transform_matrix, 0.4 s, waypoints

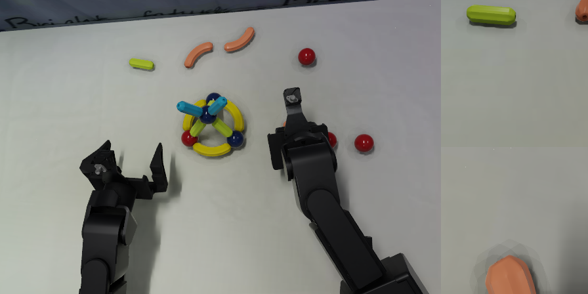R 496 -55 18, 51 15 -85, 26 -96 -1, 21. L 434 240 65, 93 2 -38, 2 -100 -1, 99. Camera 288 -26 752, 23 14 -96, 10 -99 -12
right matrix: 0.817 0.262 0.514 0.496 0.218 -0.965 0.146 -0.055 0.534 -0.007 -0.846 0.018; gripper: 0.021
left matrix: 0.379 0.023 0.925 0.434 0.001 -1.000 0.024 0.240 0.926 -0.008 -0.379 0.065; gripper: 0.099

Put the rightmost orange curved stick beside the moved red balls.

right matrix: 0.811 0.265 0.521 0.493 0.223 -0.964 0.143 -0.059 0.540 0.001 -0.841 0.017; gripper: 0.006
left matrix: 0.379 0.023 0.925 0.434 0.001 -1.000 0.024 0.242 0.925 -0.008 -0.379 0.065
